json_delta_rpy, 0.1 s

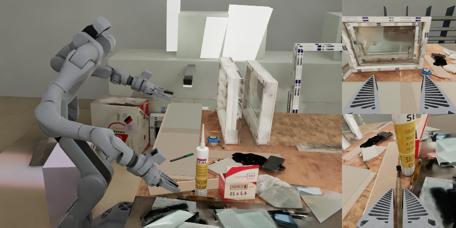R 435 -468 38, 67 34 -66, 33 -93 -15, 22. L 340 257 207, 94 0 -35, 0 -100 -1, 119. Camera 544 -1768 840, -9 93 -34, 100 10 0

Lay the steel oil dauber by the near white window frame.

{"right": {"position": {"x": -1.8, "y": -0.7, "z": 0.6}, "grip": 0.19}}
